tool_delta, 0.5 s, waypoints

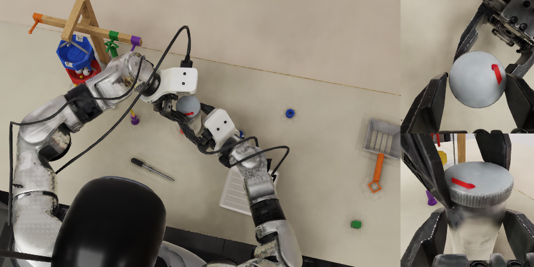R -20 924 385, -71 19 68, 69 -2 72, 50. L -26 888 389, 58 81 -5, -11 1 -99, 50. Camera 992, 0 94 35, 100 0 0

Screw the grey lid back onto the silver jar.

R498500500545500491459 L499499502475499536458
